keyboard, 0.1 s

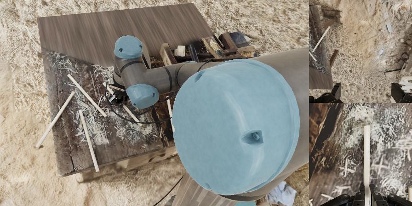R 19 748 422, 1 100 0, -74 0 -68, 11. L -437 323 148, -16 87 46, -93 2 -37, 87. Camera 763, 17 85 50, 98 -19 0

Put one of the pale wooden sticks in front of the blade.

R> r7 x11
